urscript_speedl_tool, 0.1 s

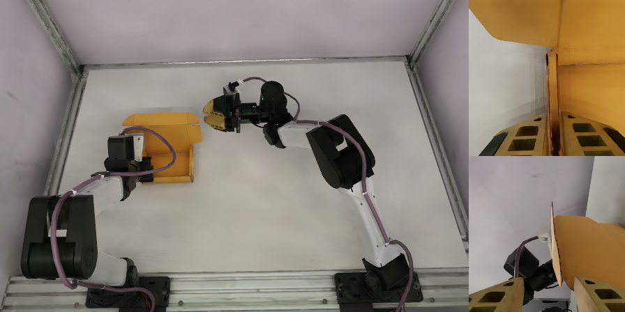R -95 797 570, -100 -2 -5, -2 100 1, 36. L -292 908 478, -3 79 61, 100 1 3, 6. Camera 943, -2 87 48, 100 3 0

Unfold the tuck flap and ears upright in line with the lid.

speedl(in_tool([-0.005, 0.008, 0.049, -0.02, -0.01, 0.17]), a=5) # right
rq_move(155) # right
speedl(in_tool([0.000, 0.000, 0.000, 0.00, 0.00, 0.00]), a=5) # left
rq_move(246) # left
